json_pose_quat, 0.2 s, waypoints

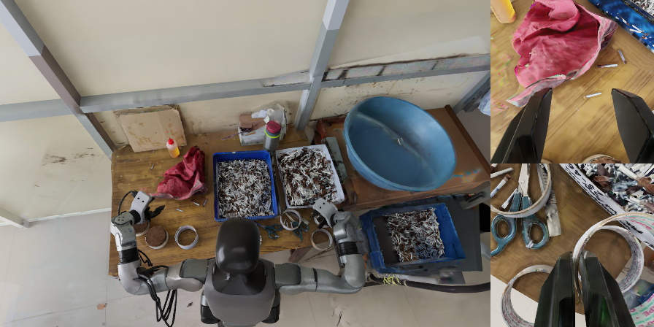R 249 -296 86, 34 30 -89, 75 -66 7, 4. L 250 325 143, 68 -45 -57, -54 -84 1, 47. Camera -121 1 1166, 48 1 -88, 5 -100 2
{"right": {"position": [0.249, -0.296, 0.086], "rotation": [0.064, -0.883, -0.407, -0.224], "gripper": 0.004}, "left": {"position": [0.250, 0.325, 0.143], "rotation": [0.135, 0.852, -0.248, 0.441], "gripper": 0.047}}

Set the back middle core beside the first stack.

{"right": {"position": [0.249, -0.294, 0.088], "rotation": [0.068, -0.880, -0.411, -0.227], "gripper": 0.000}, "left": {"rotation": [0.136, 0.851, -0.248, 0.442]}}
